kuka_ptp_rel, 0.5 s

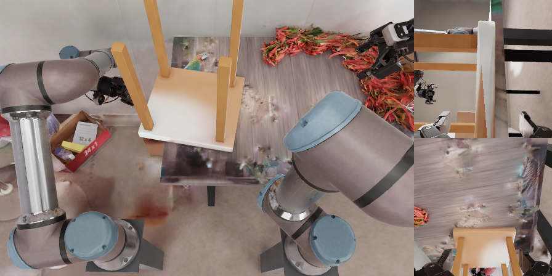R joints 44 -93 91 -66 -63 -130, 446 -397 352, 10 55 -83, -98 18 0, 88. L joints 99 -27 67 -39 -151 91, 560 293 18, -34 -94 0, 0 0 -100, 88. Camera -109 -3 984, 45 2 -89, 2 -100 -1

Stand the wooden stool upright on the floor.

R: PTP_REL {A1 0.09, A2 -0.11, A3 0.31, A4 -0.25, A5 0.04, A6 0.10}
L: PTP_REL {A1 -0.36, A2 -0.25, A3 0.55, A4 -0.29, A5 -0.33, A6 -0.01}
